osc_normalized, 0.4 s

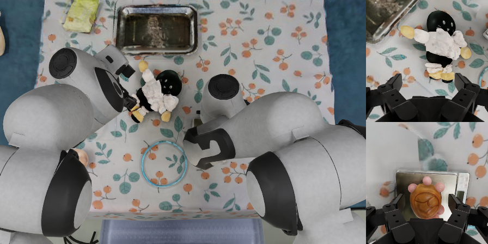R 411 -81 33, -1 1 -100, -100 -2 1, 70. L 496 177 120, 24 -24 -94, -71 -71 0, 85. Camera -1 -19 1278, 34 2 -94, 6 -100 0

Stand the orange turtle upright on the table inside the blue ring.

[0.001, -0.001, -0.001, 0.002, 0.000, 0.003, 0.74, 0.000, 0.000, 0.000, 0.000, 0.000, 0.000, -1.00]
